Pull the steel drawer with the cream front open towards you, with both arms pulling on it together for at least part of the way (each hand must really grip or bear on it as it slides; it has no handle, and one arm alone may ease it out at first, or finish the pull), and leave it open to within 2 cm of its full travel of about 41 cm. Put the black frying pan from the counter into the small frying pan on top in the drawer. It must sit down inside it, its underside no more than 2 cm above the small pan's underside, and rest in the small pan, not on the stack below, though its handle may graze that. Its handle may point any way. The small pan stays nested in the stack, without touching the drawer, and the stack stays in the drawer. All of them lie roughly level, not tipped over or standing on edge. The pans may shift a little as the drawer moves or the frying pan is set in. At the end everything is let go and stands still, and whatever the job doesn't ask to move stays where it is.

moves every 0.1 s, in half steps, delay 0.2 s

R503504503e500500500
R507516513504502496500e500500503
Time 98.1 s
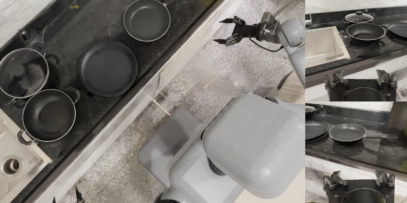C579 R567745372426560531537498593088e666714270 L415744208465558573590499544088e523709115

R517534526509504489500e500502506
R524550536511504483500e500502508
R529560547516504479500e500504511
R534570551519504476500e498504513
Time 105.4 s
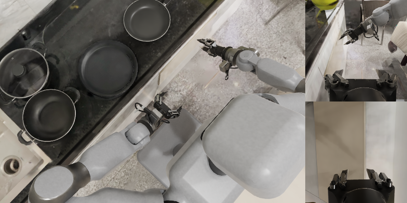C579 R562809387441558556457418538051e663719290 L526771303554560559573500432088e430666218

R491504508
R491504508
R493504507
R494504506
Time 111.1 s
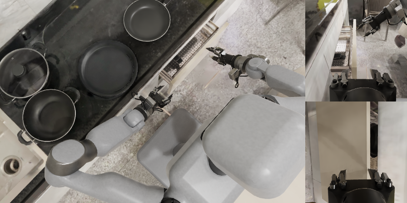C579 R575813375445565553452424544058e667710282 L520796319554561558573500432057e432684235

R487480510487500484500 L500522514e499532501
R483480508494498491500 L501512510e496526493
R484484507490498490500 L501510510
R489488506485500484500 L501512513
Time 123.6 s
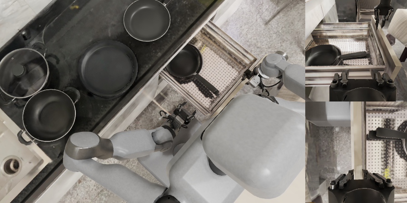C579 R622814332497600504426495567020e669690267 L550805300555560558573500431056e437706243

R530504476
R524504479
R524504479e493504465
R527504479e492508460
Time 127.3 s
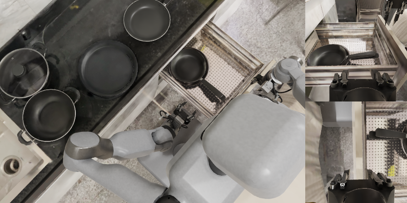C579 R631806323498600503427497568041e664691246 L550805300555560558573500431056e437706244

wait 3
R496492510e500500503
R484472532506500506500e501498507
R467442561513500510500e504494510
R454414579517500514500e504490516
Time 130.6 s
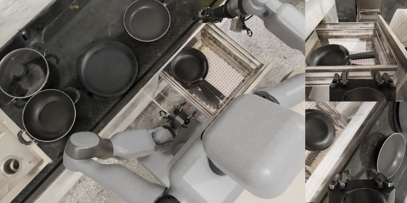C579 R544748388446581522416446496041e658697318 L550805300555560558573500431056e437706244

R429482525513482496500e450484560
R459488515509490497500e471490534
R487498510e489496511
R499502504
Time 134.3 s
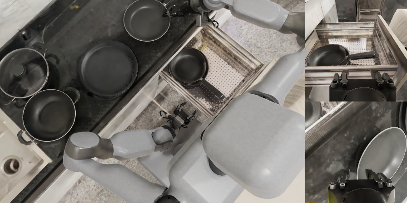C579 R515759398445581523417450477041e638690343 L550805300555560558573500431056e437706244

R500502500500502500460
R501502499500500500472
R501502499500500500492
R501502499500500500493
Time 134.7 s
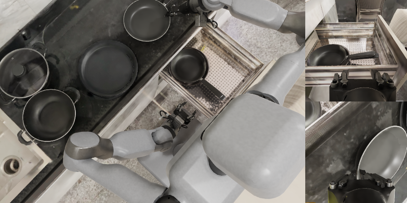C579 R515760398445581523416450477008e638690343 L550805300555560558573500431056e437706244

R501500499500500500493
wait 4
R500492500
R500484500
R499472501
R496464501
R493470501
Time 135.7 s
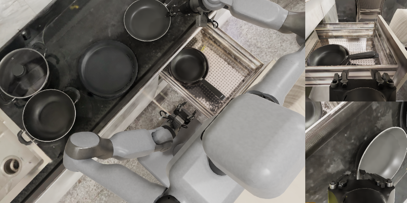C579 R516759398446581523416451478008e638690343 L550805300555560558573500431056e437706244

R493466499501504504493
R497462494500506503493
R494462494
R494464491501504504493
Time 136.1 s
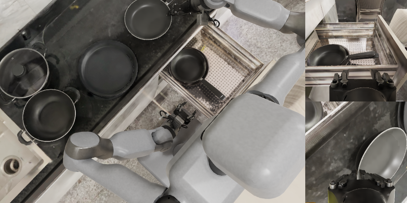C579 R517756397448582523415452480008e639690342 L550805300555560558573500431056e437706244

R500464489503508503493
R499460487503508503493
R496466490501506504493
R496466490501506504493
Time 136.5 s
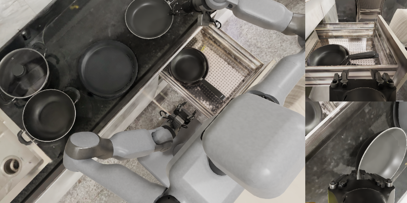C579 R518751395449582526414452484008e640691341 L550805300555560558573500431056e437706244

R500464489501506504493
R499460487503506506493
R497466491501506504493
R497466489503506503493
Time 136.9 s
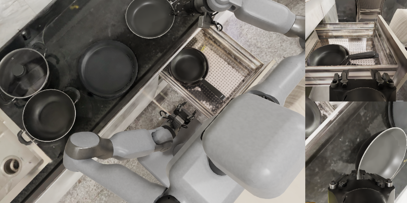C579 R520747393450582529413452488008e642691339 L550805300555560558573500431056e437706244

R500464489503508503493
R497466491501504504493
R493476499
R493484501
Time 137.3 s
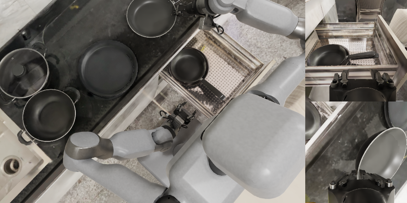C579 R521742390452582531413452493008e643692338 L550805300555560558573500431056e437706244

R493488501
R493488501
R494488503
R494488503
R494490503
R496494501
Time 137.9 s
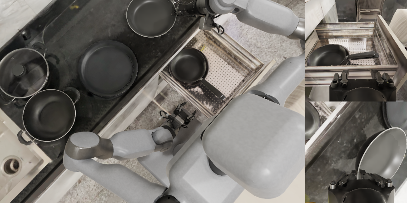C579 R521741390451582532413451493008e643692338 L550805300555560558573500431056e437706244

R497496500
hold
hold
hold
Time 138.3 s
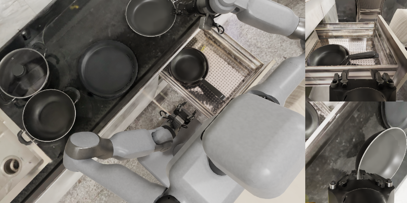C579 R521740390451581532413450492008e643692338 L550805300555560558573500431056e437706244

hold
R507500501e506502494
R525502500499504501493e519508482
R552506499499508501493e536518462
R576512495499510501493e550524442
R593512492497514503493e559530423
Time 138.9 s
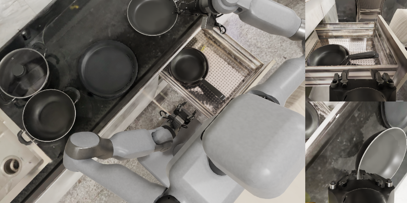C579 R524740390450581533414449494008e646693335 L550805300555560558573500431056e437706244

R609514488499516501493e563532404
R620516480499518501493e563534387
R628516470499518501493e558534373
R630516461499520499493e549530362
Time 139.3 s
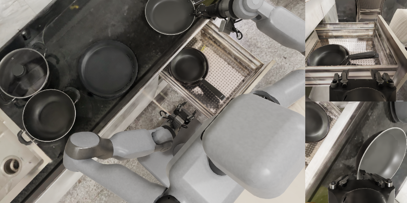C579 R544742389452580537415447504008e657699318 L550805300555560558573500431056e437706244

R628518453500522497493e536526357
R621518443500520497493e525522352
R612516440500520494493e511516354
R602514439499520493493e500510366
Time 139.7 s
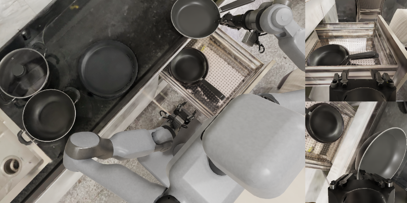C579 R571745381458580544417447517008e667706289 L550805300555560558573500431056e437706244

R588514438499518493493e490506375
R573512443499516493493e484504390
R557510450500512494493e482500411
R540508461500508494493e484498432
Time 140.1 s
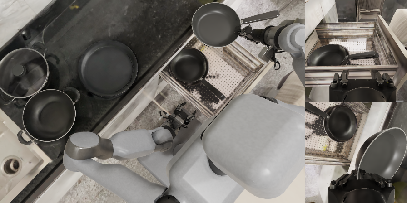C579 R592747370468581549418450530008e667708263 L550805300555560558573500431056e437706244

R523506478499506496493e490498465
R509506489e496498487
R503504494
R501504496
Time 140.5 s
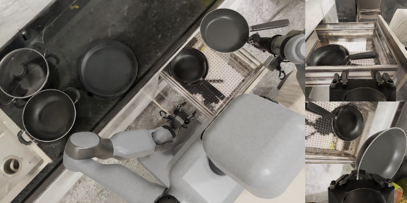C579 R599748364473582551419452534008e664709250 L550805300555560558573500431056e437706244

R503504497
R503504497
R503504497
R500504497
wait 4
R503512497
R503522494
R497516494
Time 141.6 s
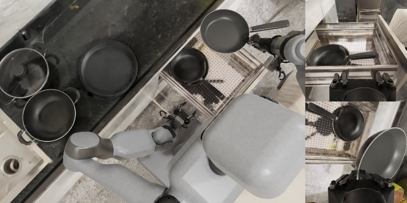C579 R599749363474582550419453535008e664709250 L550805300555560558573500431056e437706244

R497516494e499490487
R499522493500498500493e497488483
R501530490
R497526491
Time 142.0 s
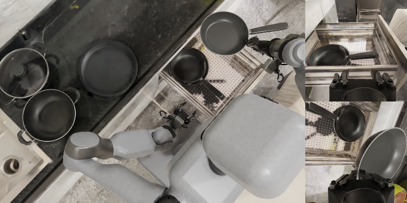C579 R600753362474582551419453535008e663709247 L550805300555560558573500431056e437706244

R496524493
R493526493500498500493e497490489
R493526493e500482489
R497530489
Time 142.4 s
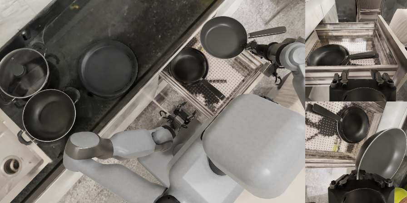C579 R600758360474583550418454534008e661710244 L550805300555560558573500431056e437706244

R496528490
R493520493499498501493e500484494
R489520494e504474499
R494526491
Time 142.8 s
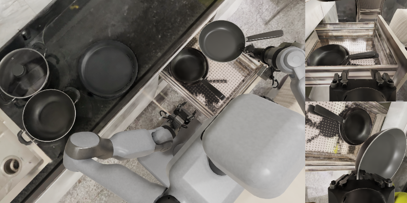C579 R600764359474583550418454534008e660709241 L550805300555560558573500431056e437706244

R492528491
R487526493500498500493e503488500
R487526493e506478503
R490528490
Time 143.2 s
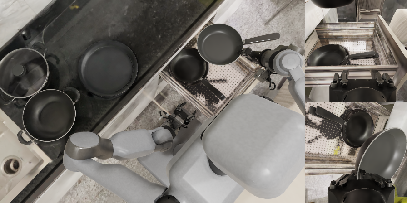C579 R599769358474583549418455534008e661707240 L550805300555560558573500431056e437706244

R490526490
R492516494
R490516496e507482510
R487520496500498500493e510480513
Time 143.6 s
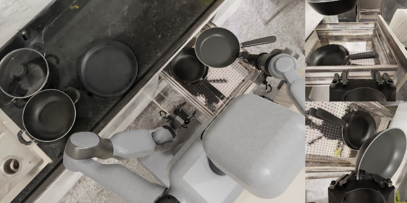C579 R598775356475583549417455534008e661705240 L550805300555560558573500431056e437706244

R490528490
R489526491
R489526494
R489526494499500501493e503502509
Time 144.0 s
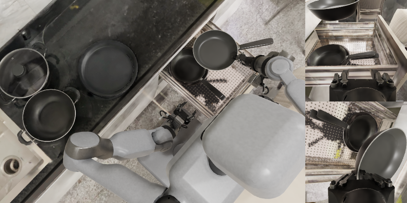C579 R597779355475584549417456533008e662703241 L550805300555560558573500431056e437706244

R489526494e504500510
R490524493
R492524491499498499493
R489524494
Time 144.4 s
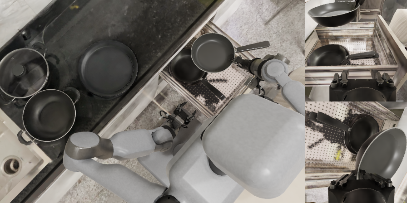C579 R595785353475584548417456533008e662704242 L550805300555560558573500431056e437706244

R489524494
R489524494
R489526494
R489526494
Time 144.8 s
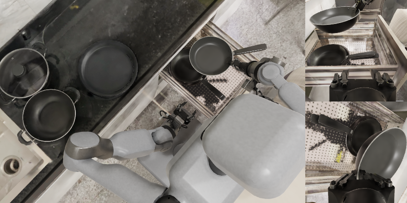C579 R594790352475584547416457533008e662706243 L550805300555560558573500431056e437706244

R490522496
R490522496499498501493e504504513
R489524494e506504517
R489526494
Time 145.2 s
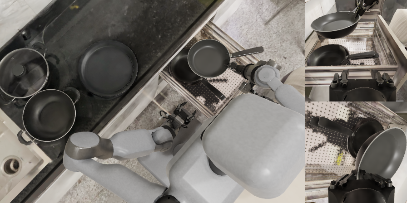C579 R593796351475585547416457533008e662708243 L550805300555560558573500431056e437706244

R489526494499500499493
R487524496
R484524496499498499493
R484526496
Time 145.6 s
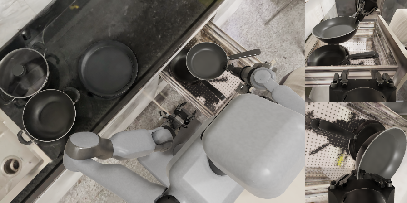C579 R591801349476585546416458533008e662709246 L550805300555560558573500431056e437706244

R484524498
R486526497497498500493
R487518498
R487516501
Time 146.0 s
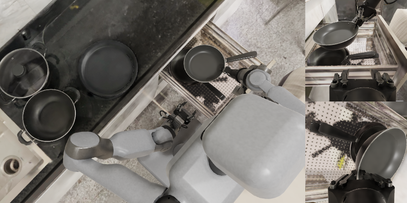C579 R589807348476586545415459533008e662713248 L550805300555560558573500431056e437706244

R484520501499500499493
R483524500
R482524501
R487518501
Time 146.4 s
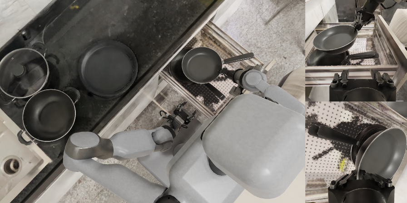C579 R587811348477587544414461533008e662716251 L550805300555560558573500431056e437706244

R484514507
R483516511
R479520513
R480522511
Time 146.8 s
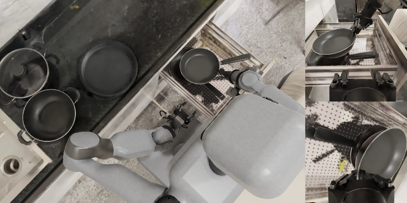C579 R585815348477587544414461533008e662720254 L550805300555560558573500431056e437706244

R479518515
R480516517501498501493
R479514518
R479514518503500503493
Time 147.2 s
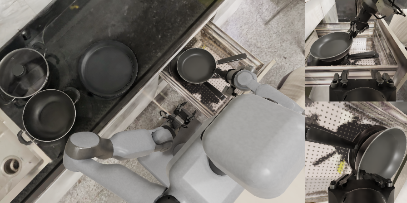C579 R581820351477587543414461533008e661725258 L550805300555560558573500431056e437706244

R486506514
R486510511
R483514514
R480516517503498503493
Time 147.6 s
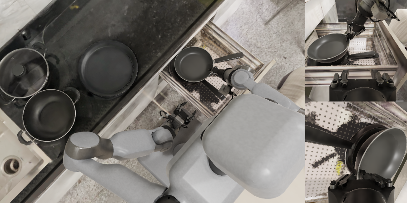C579 R579823353476586544415459533008e659729260 L550805300555560558573500431056e437706244

R484512515
R489516511503500503493
R489516511
R490518507503500500493
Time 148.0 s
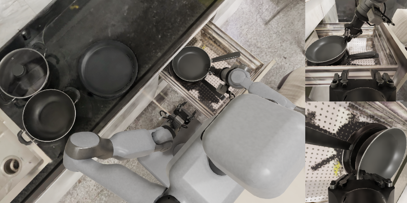C579 R576826356475585545415458532008e658732263 L550805300555560558573500431056e437706244

R490512507
R490510504503500503493
R491510506
R493512504
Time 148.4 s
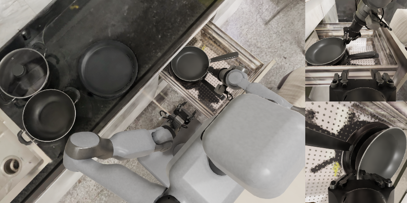C579 R575830357475585547415457531008e657735264 L550805300555560558573500431056e437706244

R493510507503498503493
R491508506
R496508501
R494506503
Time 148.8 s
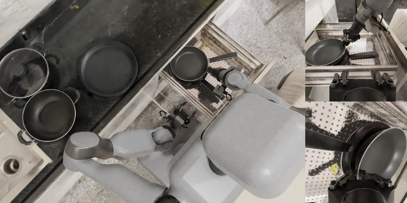C579 R574832357473584547416456531008e656736264 L550805300555560558573500431056e437706244

R496506504
R496504504
R494504503
R494506503
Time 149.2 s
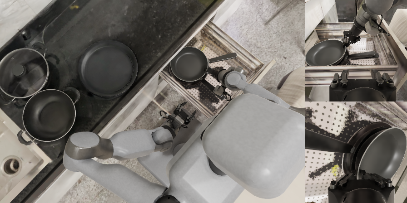C579 R574834357473584547416456530008e656737264 L550805300555560558573500431056e437706244

R494506503
R497504503
R494504503
R494506503
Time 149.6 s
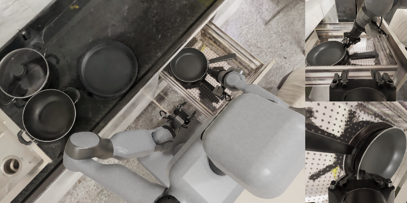C579 R574836357473584547416456530008e655737264 L550805300555560558573500431056e437706244

R494506503
R496502504
R494500503
R494498503
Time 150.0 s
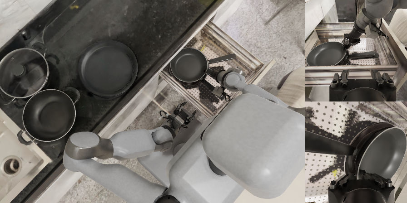C579 R574838357473584547416456530008e655738264 L550805300555560558573500431056e437706244

R494496503
R496496501
R496496501
R496498501
R496498501
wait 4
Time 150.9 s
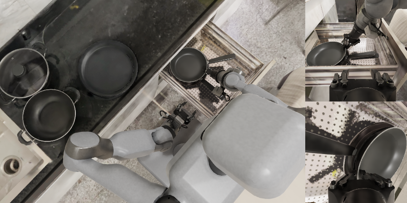C579 R574838358473584548416455530008e655738264 L550805300555560558573500431056e437706244

R500500500500500500514
R500500500500500500506
hold
R504502499
R504502499
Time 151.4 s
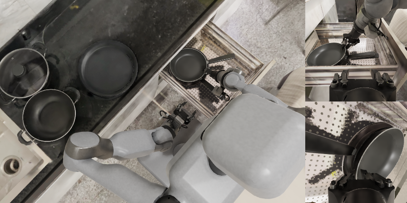C579 R573837358472583548416455530015e655738264 L550805300555560558573500431056e437706244

hold
R504496496
R506488492
R507484487
R509484486
